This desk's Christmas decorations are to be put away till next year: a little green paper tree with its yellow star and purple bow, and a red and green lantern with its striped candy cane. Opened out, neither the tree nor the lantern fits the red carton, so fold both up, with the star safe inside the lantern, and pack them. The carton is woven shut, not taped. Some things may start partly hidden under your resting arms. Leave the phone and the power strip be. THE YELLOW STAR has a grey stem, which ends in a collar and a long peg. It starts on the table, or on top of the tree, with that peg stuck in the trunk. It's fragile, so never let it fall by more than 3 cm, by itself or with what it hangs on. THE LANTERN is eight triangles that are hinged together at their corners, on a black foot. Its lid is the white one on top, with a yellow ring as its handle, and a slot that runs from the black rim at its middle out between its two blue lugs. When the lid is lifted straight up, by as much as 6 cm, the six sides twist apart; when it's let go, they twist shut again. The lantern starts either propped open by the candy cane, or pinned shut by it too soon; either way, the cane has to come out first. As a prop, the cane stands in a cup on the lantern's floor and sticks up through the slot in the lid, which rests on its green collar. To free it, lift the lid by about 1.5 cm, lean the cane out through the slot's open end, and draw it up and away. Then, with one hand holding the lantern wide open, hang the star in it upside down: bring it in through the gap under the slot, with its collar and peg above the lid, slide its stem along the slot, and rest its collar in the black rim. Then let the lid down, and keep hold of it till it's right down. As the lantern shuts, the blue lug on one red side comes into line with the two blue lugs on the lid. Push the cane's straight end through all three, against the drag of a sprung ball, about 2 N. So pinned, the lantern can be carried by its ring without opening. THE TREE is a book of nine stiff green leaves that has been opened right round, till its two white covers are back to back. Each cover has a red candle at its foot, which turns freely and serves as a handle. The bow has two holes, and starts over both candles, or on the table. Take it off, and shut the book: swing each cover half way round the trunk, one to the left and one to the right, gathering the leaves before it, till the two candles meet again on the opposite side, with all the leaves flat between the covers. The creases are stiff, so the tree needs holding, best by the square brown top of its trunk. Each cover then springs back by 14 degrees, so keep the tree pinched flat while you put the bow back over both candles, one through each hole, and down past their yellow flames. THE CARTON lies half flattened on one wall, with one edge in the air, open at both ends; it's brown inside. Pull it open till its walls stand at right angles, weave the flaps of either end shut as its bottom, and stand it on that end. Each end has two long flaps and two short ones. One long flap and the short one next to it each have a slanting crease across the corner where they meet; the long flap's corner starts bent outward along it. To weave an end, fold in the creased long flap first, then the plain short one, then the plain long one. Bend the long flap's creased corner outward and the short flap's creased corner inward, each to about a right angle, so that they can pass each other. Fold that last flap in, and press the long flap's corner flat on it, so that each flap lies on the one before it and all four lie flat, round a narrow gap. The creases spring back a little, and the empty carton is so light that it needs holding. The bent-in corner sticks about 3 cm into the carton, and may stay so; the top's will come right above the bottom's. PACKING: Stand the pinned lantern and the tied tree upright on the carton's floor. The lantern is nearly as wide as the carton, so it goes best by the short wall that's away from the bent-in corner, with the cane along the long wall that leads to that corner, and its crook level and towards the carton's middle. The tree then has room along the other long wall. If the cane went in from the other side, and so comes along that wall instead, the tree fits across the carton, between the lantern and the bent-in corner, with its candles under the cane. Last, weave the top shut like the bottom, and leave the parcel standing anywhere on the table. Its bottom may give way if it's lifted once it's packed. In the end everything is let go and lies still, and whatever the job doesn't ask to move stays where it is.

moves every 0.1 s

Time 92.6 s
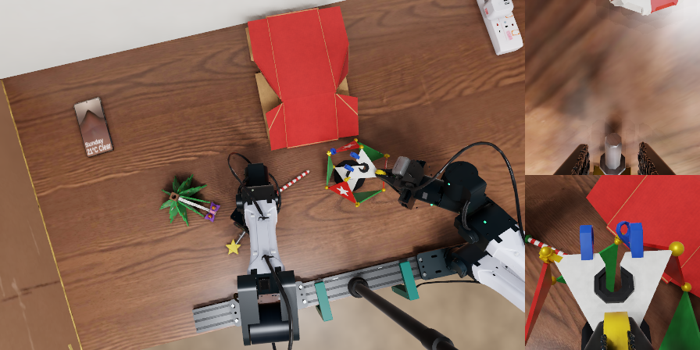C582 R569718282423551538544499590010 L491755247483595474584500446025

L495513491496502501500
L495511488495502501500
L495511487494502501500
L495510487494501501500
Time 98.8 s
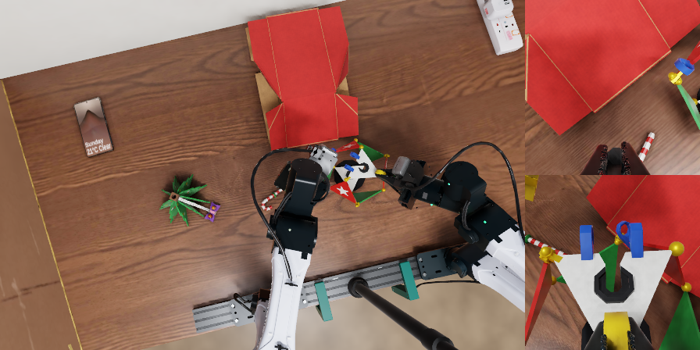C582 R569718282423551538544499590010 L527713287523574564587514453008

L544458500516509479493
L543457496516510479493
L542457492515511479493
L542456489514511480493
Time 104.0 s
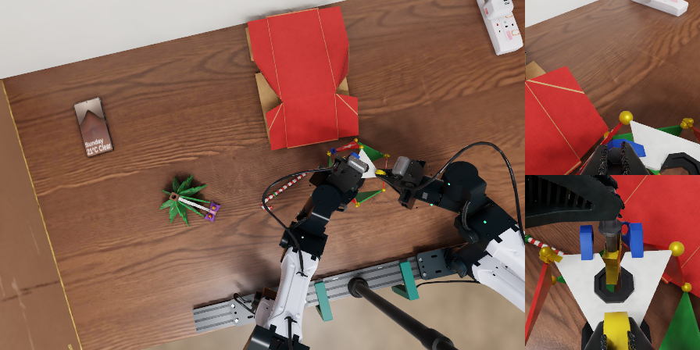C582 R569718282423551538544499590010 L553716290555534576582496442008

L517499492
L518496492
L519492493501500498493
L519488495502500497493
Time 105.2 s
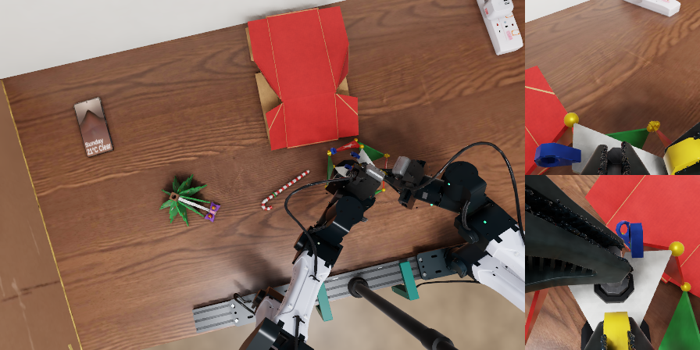C582 R569718282423551539544499590010 L562717286554534577583497444008

L507501497
L507500496
L506499496
L506499496
L506499496
L506499496
L506499496
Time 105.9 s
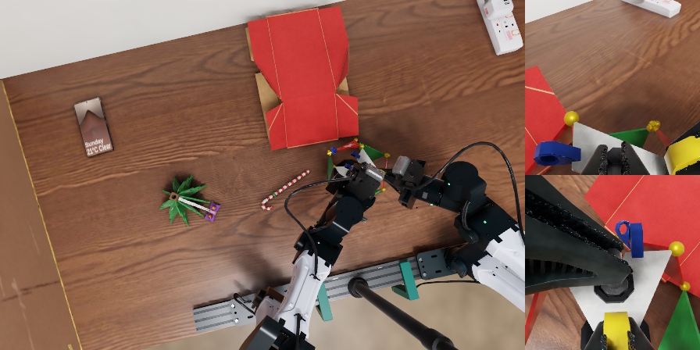C582 R570718282423551539545499589010 L562718287554533578583497444008

L506499496
L506499496
L506499496
L506499496
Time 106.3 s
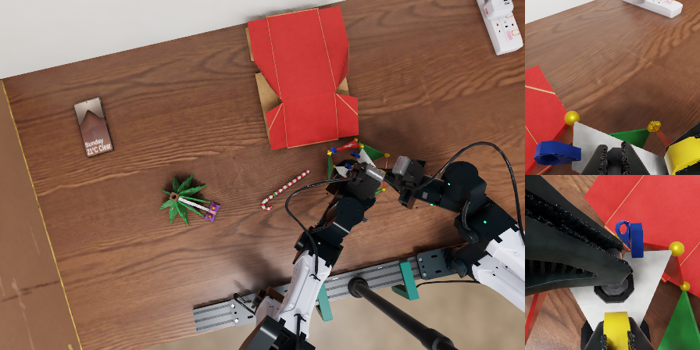C582 R570718282423551539545499589010 L562718287553533578583497445008

L506499496
L506499496
L506499496
L505499496
L505499496
L505499496
L505499497
L505499496
L505499497
L505499497
L505499497
L505499497
L505499497
L505499497
L505499497
L505499497
L505499497
L505499497499502499514
L505499497499502499513
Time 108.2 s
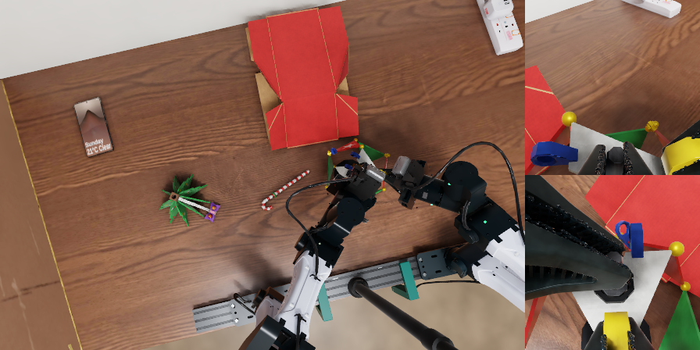C582 R569718282423551538544499590010 L563718286554533577582496444015

L504499498499502500510
L498499502
L498499502
L498499502
L498499502
L498499502
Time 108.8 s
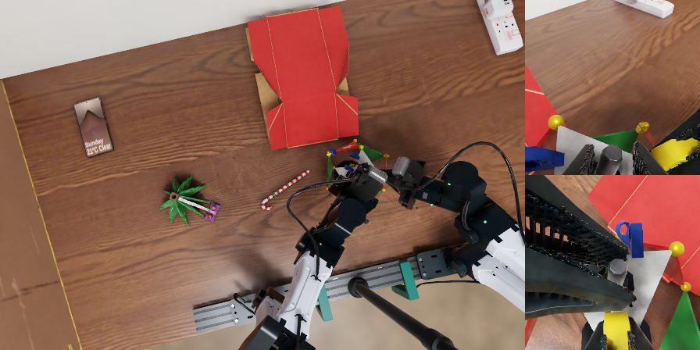C582 R569718282423551538544499590010 L564718285556533576582495443020

L487493493500499500500
L477486484
L479486486
R501501503 L475487490503496499500
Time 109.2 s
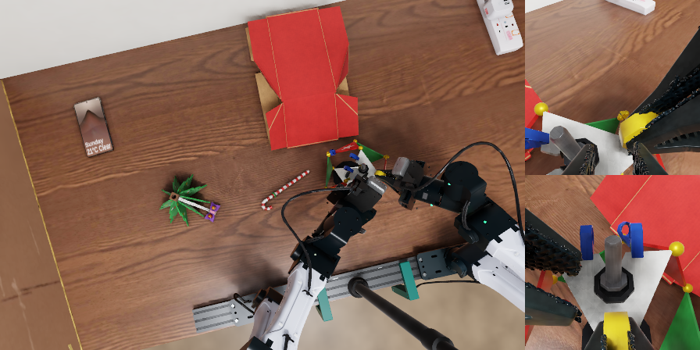C582 R569718281422550537543500590010 L564715279561534572578493438020

R501501503 L469493493502493500500
R503516500498501498491 L460495503502491507506
R504531498496501496491 L457491516504490513506
R505532497495501496491 L465490520506491512500
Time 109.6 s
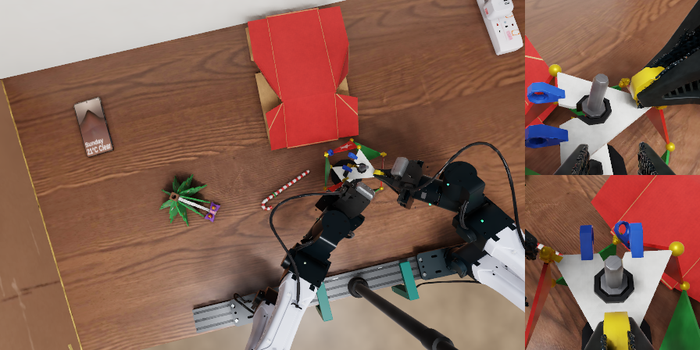C582 R568719282421549537542499591010 L556718275558541570578494438025

R507533496495502495491 L467492524507492514508
R507530496495502495491 L463499525505493517508
R507527497496503495491 L462504525504493517500
R507526497496503495491 L459508524502494519508
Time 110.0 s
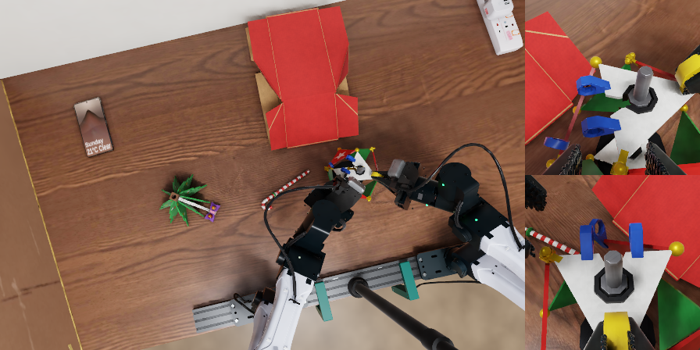C582 R568723281421550536541500591010 L549722277552551568579502439035

R507527498496503496491 L456509523501495520508
R508525499497503496491 L459505522502495518500
R508526499496503496491 L457504520502497518509
R508525499497503496491 L453506517501498519509
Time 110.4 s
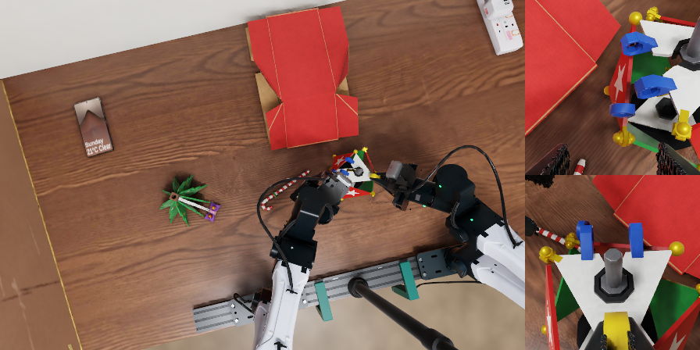C582 R569727281421550536541500591010 L539729279544564563578509437046

R508524499496503496491 L456504517501498518505
R507521500497503496491 L455504513500500517510
R506520501498503497491 L452505510499501517509
R506518501498503497491 L453504509499501517505
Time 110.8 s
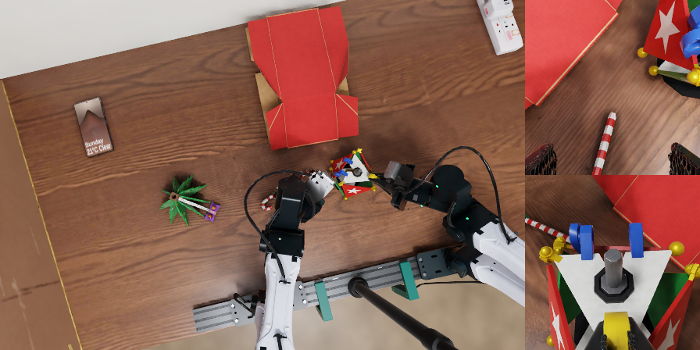C582 R568730281421550536541500591010 L528735278537574556574512434057

R505514502499503497491 L453504505498503516500
R504511503500503498491 L451504502496505515500
R504509504500503499491 L451504501496505514500
R505510502499503498491 L452503497496506511500
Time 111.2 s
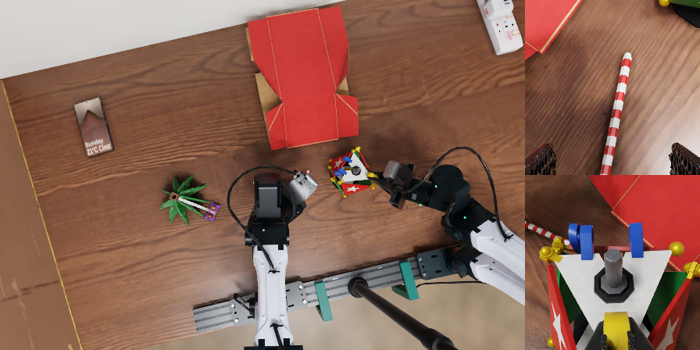C582 R568730282420548537541499591010 L517740273534583544570509429057

R506511501498503497491 L452502492496507510500
R506511501498503497491 L453501491496508509500
R506511501498503497491 L464498498500507508500
R506511501498503497491 L470499498501507507500
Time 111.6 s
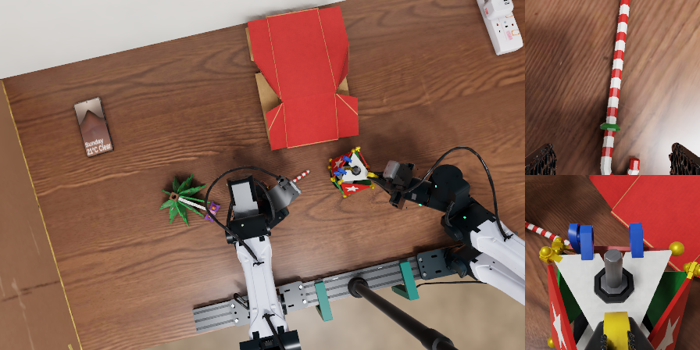C582 R568730282420548537541499591010 L509742268535587534565503424057

R506511501498503497491 L474500493499506506500
R506510500498503497491 L473501491498505506500
R506510500498503497491 L476499498500504506500
R505508501499503498491 L477499500501503506500
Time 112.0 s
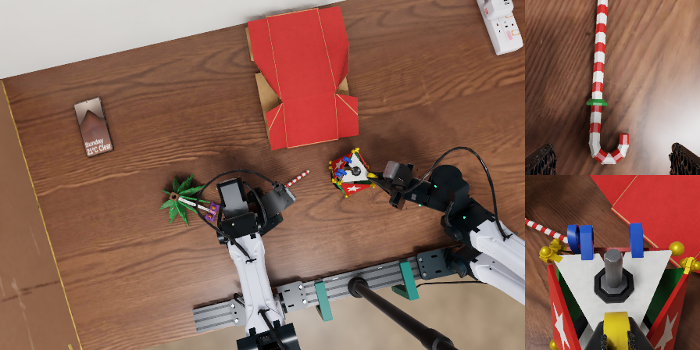C582 R568731282421549536541499591010 L506743264538588528560499420057

R505507501499503498491 L477499499501502506500
R505507502499503498491 L477500497500501506500
R505506502499503498491 L478500498500501506500
R504506502499503498491 L478500498499501506500
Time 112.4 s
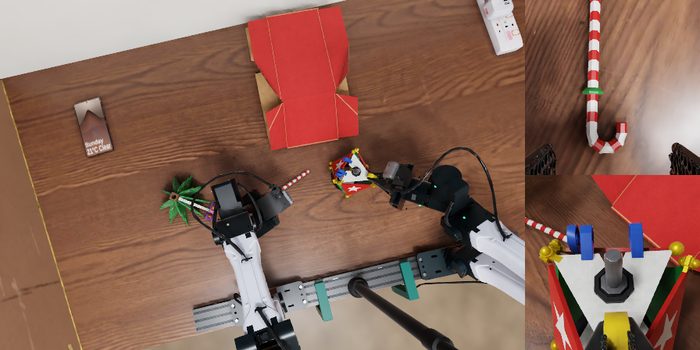C582 R568731282421549536541499591010 L505744262540588525558497418057

R504505502499503498491 L478500497499501506500
R504505502499503498491 L478500498499501506500
R504505502499503498491 L479499500500501506500
R504505502499503498491 L480498503501500506500
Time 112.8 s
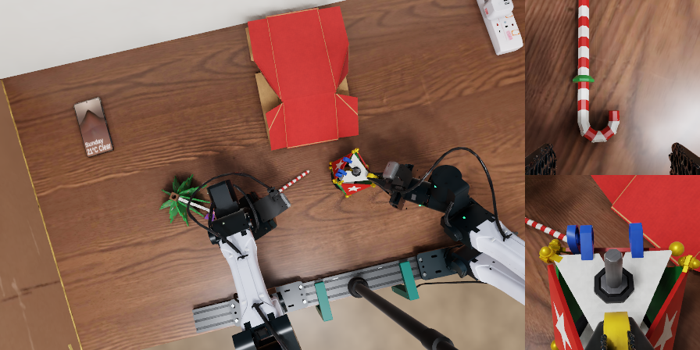C582 R568731282421549536541499591010 L503745260541589522556495417057

R504505502499503498491 L481497504502499506500
R504505502499502498491 L482497504501498506500
R504505501 L482498503501498506500
R503504501 L482498503501498506500
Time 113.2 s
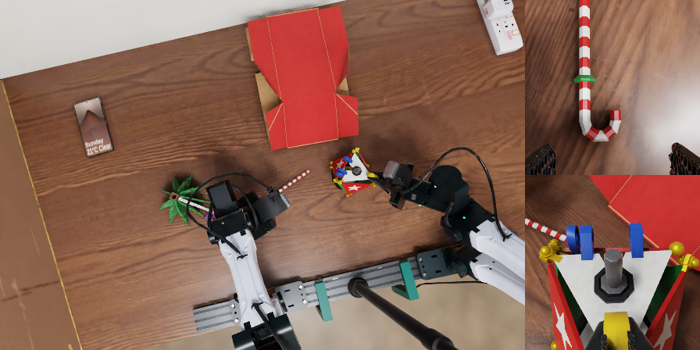C582 R569732282421549537542499591010 L503745260541589522555496417057

R502504500 L482498503501498506500
R502504500 L483498503501498506500
R502504500 L483498503501498506500
R502504500 L485499503500499506500
R502504500 L486499502500499506500
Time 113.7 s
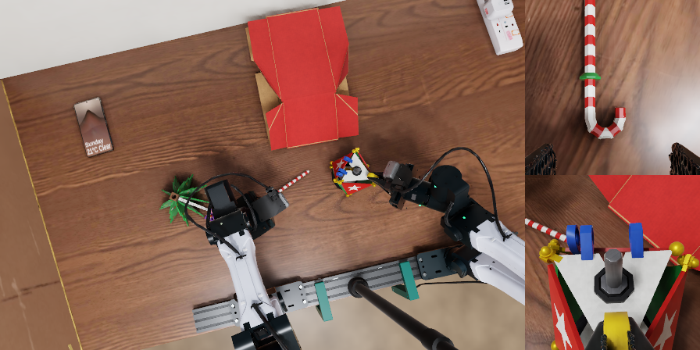C582 R569732282421549537542499591010 L502744261540589523555497417057

R503504500 L486499502500499506500
R503504500 L486500501500498506500
R502504500 L486500501500498506500
R502504500 L487500501500498505500
R502504500 L487500500500498505500
R502504500 L487500500500498505500
R502504500 L487500500500498505500
R502504500 L487500500500499505500
R502503500 L487500500500499505500
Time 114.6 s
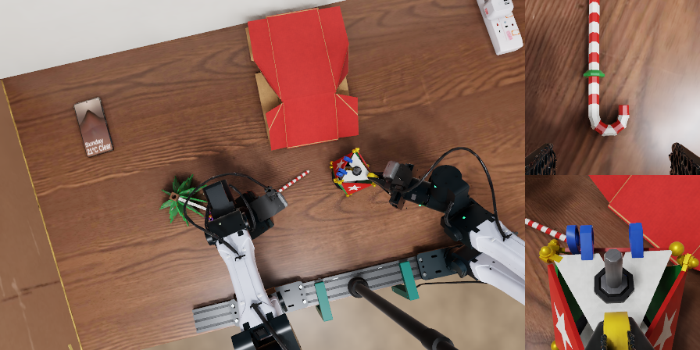C582 R569732282421549537542499591010 L501744261540589524556497417057

R502503499 L489500501500499505500
R501503499 L490500501499499505500
R501503499 L490500501499499505500
R501503499 L490500501500499505500
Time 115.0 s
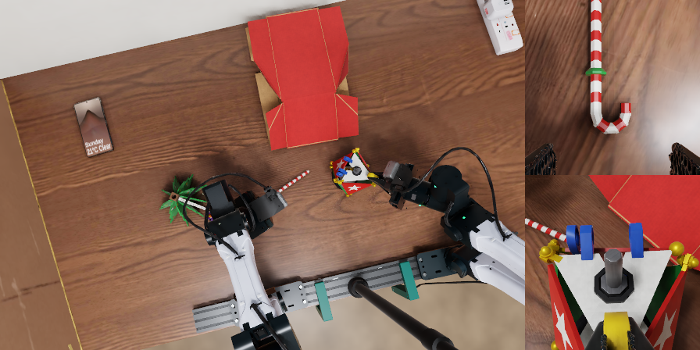C582 R569732282421549537542499591010 L501744261539589524556497417057

R501503499 L491500501499499505500
R501503499 L491500501499499505500
R501503499 L498513500499500505500
R501503499 L504523499498501504500
R501503499 L508530495496501503500
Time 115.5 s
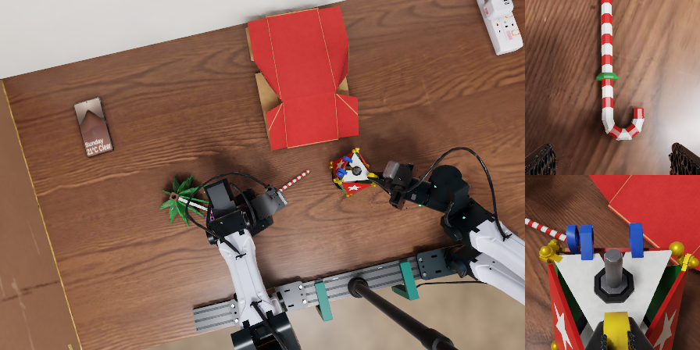C582 R569732282421549537542499591010 L502746263538589526555501416057

R501503499 L511533490493500502500
R501502499 L507529493495499503500
R501502499 L505524494495498503500
L501520496496497503500
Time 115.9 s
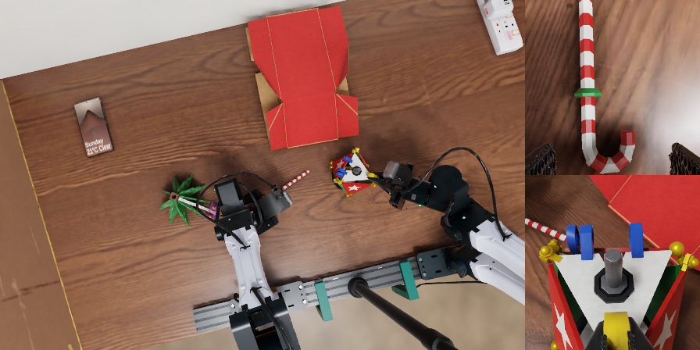C582 R569732282421549537542499591010 L505753263539589524554500416057

L499517498497497503500
L498515499497497503500
L498513497496497503500
L498514496496497502500
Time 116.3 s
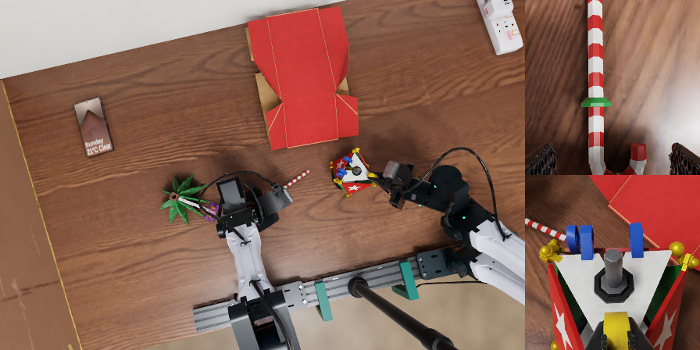C582 R569732282421549537542499591010 L505755265538589525555500417057

L497515497496497503500
L498516497496497502500
L498514495496497502500
L498511493496498503500
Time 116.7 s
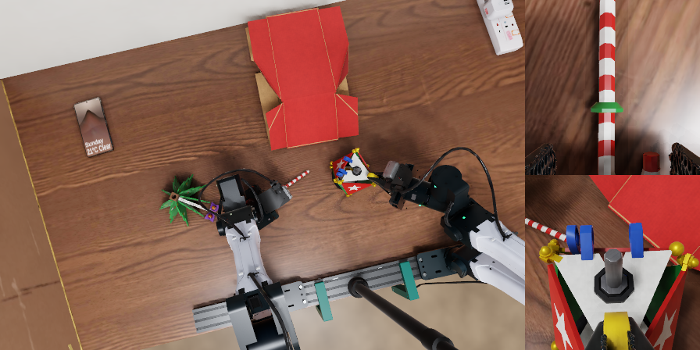C582 R569732282421549537542499591010 L505757266538589526557500418057

L499509492496498503500
L498509492496499503500
L498509492497499503500
L498509492497499503500
L498509492497499503500
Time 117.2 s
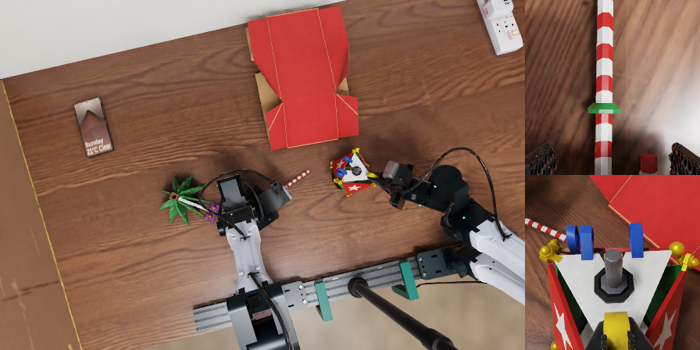C582 R569732282421549537542499591010 L505757266538589526557499418057

L498508493497499503500
L497508493497499503500
L497508493497499503500
L498508493497499503500
L497508493497499503500
L497508493497499503500
L497508493497499503500
L498508493497499503500
L498508493497499503500
L498507494497499503500
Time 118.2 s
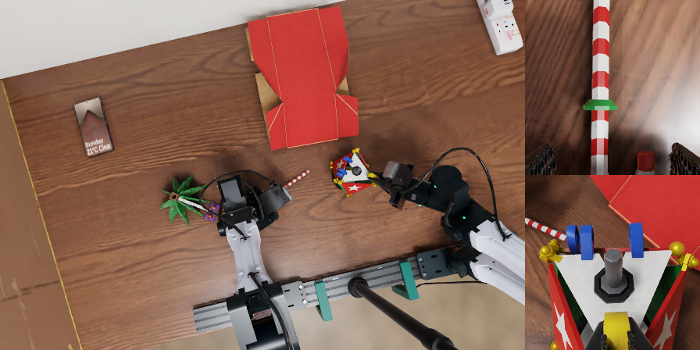C582 R569732282421549537542499591010 L505758266538589525557499418057

L498506495498499502500
L498506496498499502500
L498506496498499502500
L498506496498499502500
L498506495498499502500
L499506495498499502500
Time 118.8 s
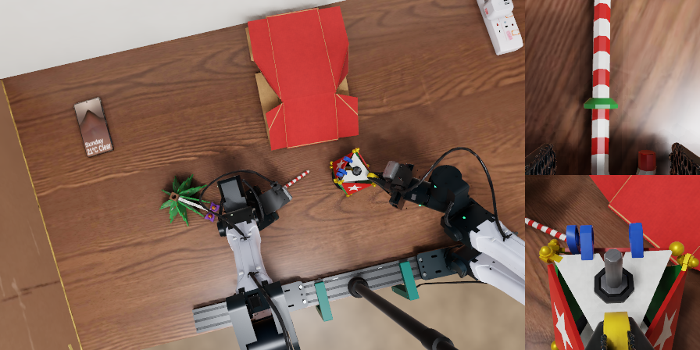C582 R569732282421549537542499591010 L504758266537589525557499418057

L499505496
L499504497
L499504497
R500502500 L498506497
R501503500 L497509497498499503500
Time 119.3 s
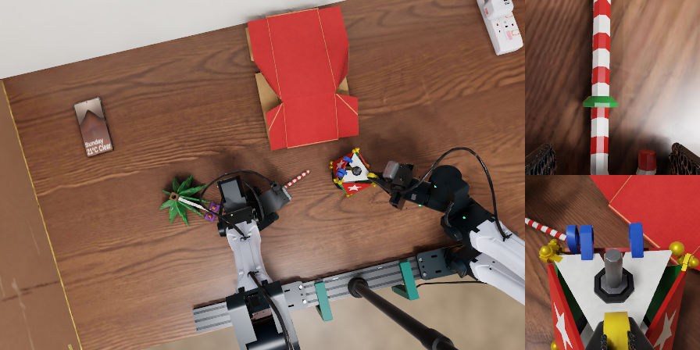C582 R569732282421549537542499591010 L504759265537590525558499418057

R501503499 L497508496498499503494
R501504499 L498506495498500502494
R501504499 L499505496498500502488
R501504499 L499504496498500502488
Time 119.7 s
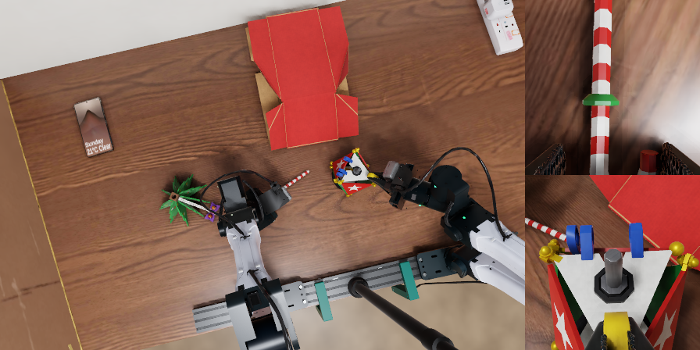C582 R569732282421549537542499591010 L504759265536590525558499419046

R501504499 L498504496498500502488
R501504499 L498504496498500502488
R501504499 L498504497498500502488
R501504499 L498504497498500502488
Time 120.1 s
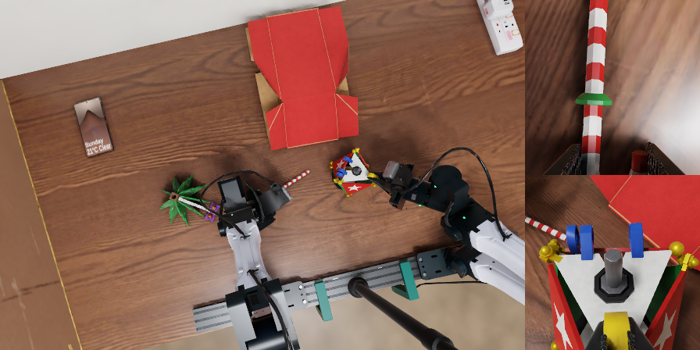C582 R569732282421549537542499591010 L504759265536590524558499419032

R501504499 L498504497499500502488
R501504499 L498504497499500502494
R501504499 L498504496498500502494
R501504499 L498504496498500502494
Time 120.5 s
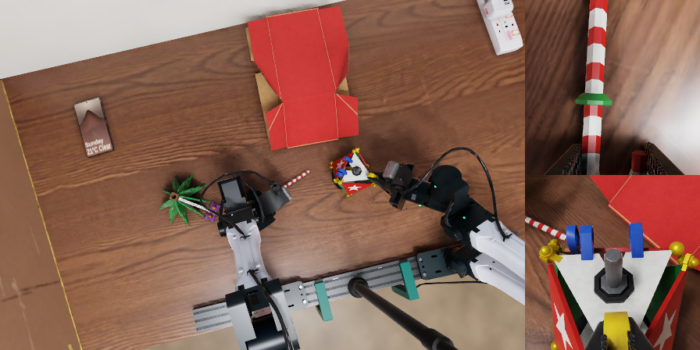C582 R569732282421549537542499591010 L504759265536590524558499419031

R501504499 L498504497498500502504
R501504499 L498504497
R501504499 L498504497
R501504499 L497489499500500503500
R501504499 L497475501501500503500
R501504499 L495460506503500504500
R501504499 L493463515507500504500
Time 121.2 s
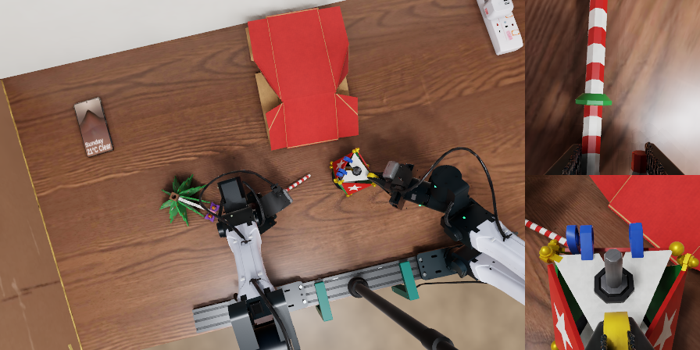C582 R569732282421549537542499591010 L504754263536591521558496419031

R501504499 L498459514509499504500
R501504499 L504458503507497502500
R501504499 L504460503507497502500
R501503499 L509468498507492502500
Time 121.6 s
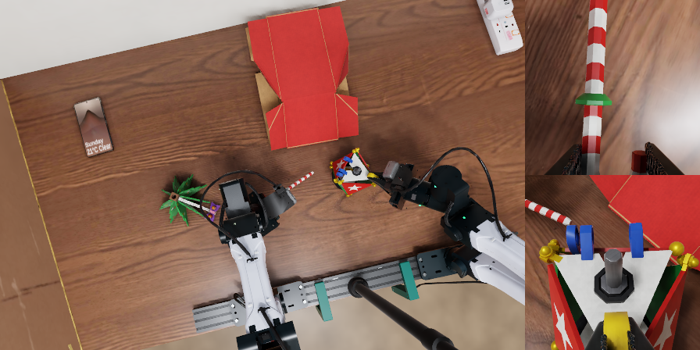C582 R569732282421549537542499591010 L506745262534590526559500420031

R501503499 L517478486504488500500
R501502499 L523485473501484499500
R501503499 L517493473498485498500
R501503499 L517496473497483498500
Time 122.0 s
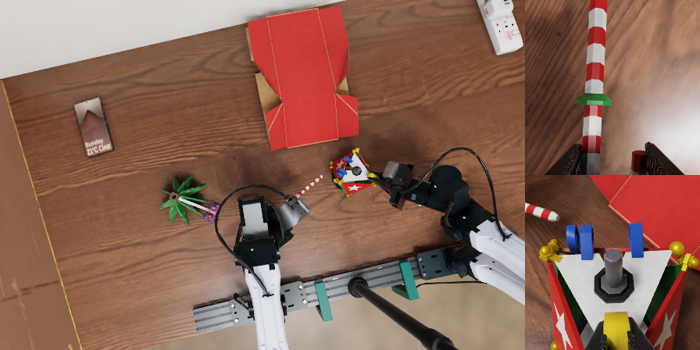C582 R569732282421549537542499591010 L513740256532589532567502426031

R501503499 L519495472498481498500
R501503499 L523494466498479498500
R501503499 L513495477498482499500
R501503499 L511495479498479499500
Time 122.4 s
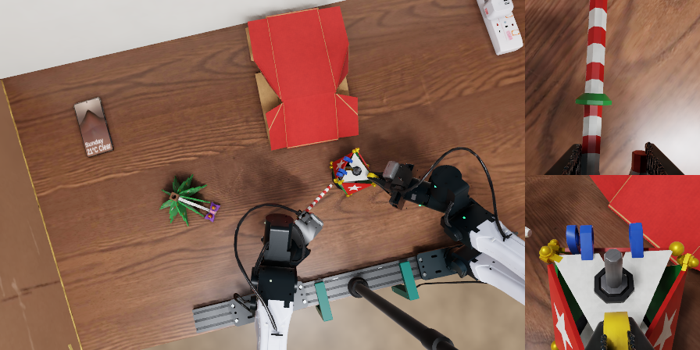C582 R569732282421549537542499591010 L522737247530589535575501434031

R501503499 L512495478498479499500
R501503499 L513495476499478499500
R501503499 L507494484500478499500
R501503499 L504496493500479500500
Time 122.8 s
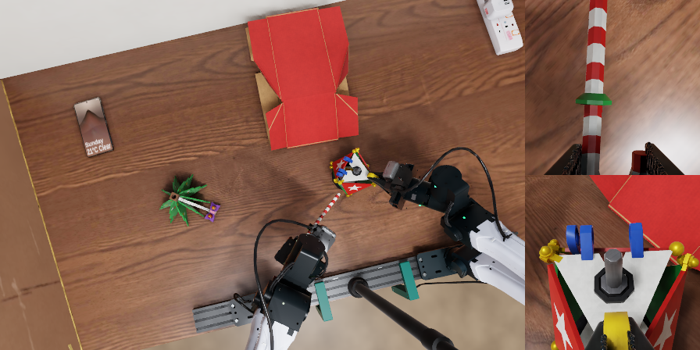C582 R569732282421549537542499591010 L529735239528588537582498443031

R501503499 L503497501501481500500
R501503499 L504495506502484500500
R501503499 L502496510502488500500
R501503499 L501495514502491499500
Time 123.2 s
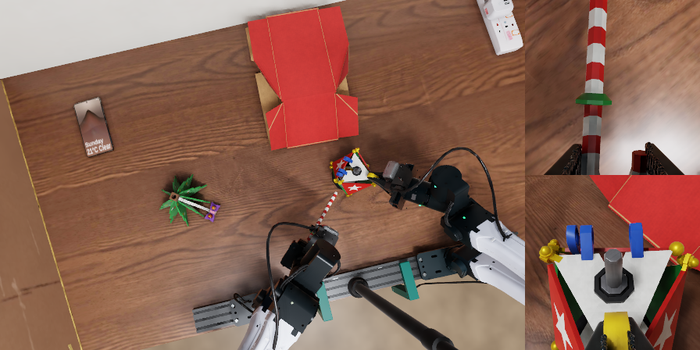C582 R569732282421549537542499591010 L531736238524590537587497452031

R501503499 L501494513503494499500
R501503499 L502494513504496500500
R501503499 L503493514504497500500
R501503499 L502494514504498500500
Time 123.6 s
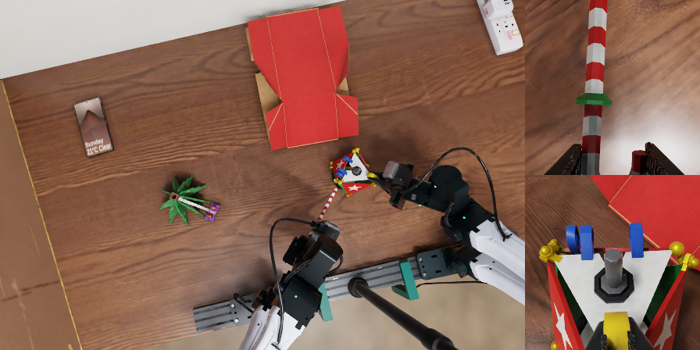C582 R569732282421549537542499591010 L532737240523590537589496454031

R501503499 L500493511504498500500
R501502499 L500491509505498500500
R501503499 L499491508504498500500
R501503499 L499491508504498500500
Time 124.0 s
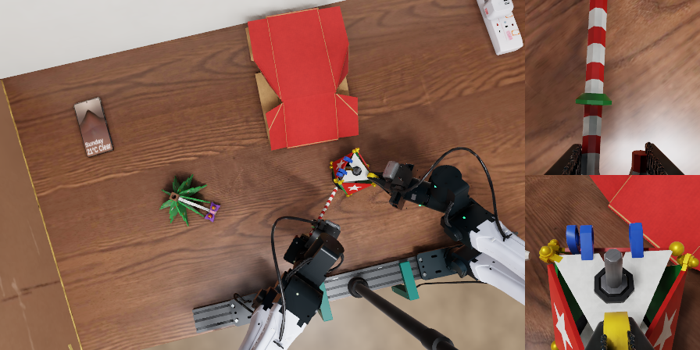C582 R569732282421549537542499591010 L533737241523590537589497454031

R501503499 L499490508504498500500
R501503499 L500490508505498499500
R501503499 L500490508505498499500
R501503499 L499490508505498499500
R501503499 L499490508505498499500
R501503499 L499490508505498499500
R501503499 L500490508504498500500
R501503499 L500491508504498500500
R501503499 L499490508505498499500
R501502499 L499489509505498499500
R501503499 L499490508505498499500
R501503499 L500490508505498499500
R501503499 L500490508505498499500
R501503499 L500490508505498499500
R501503499 L499490508505498499500
R501503499 L499490508505498499500
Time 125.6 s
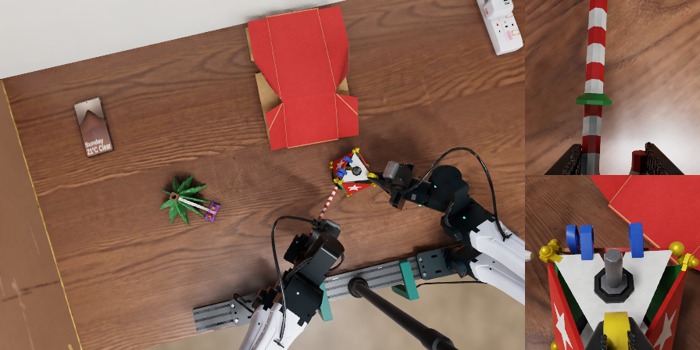C582 R569732282421549537542499591010 L533737241523590537589497454031

R501503499 L499492507504499500500
R501503499 L499492507503499500500
R501503499 L499492506503499500500
R501503499 L499491507504499500500
R501503499 L499491507504499500500
R501503499 L499491507504499500500
R501503499 L499491507504499500500
R501503499 L499491507504499499500
R501503499 L499491507504499500500
R501503499 L500492506503499500500
R501503499 L500492506503499500500
R501503499 L500492506503499499500
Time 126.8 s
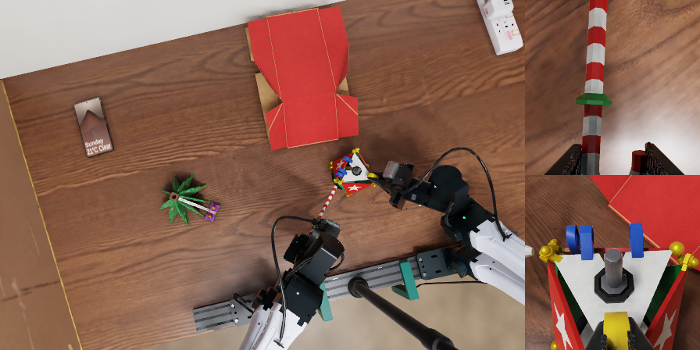C582 R569732282421549537542499591010 L532737241522590538589497455031

R501502499 L500492505503499499500
R501502499 L500492505503499499500
R501503499 L500494507504499499500
R501503499 L499495508505499498500
R501503499 L499496507504499499500
R501503499 L497498504
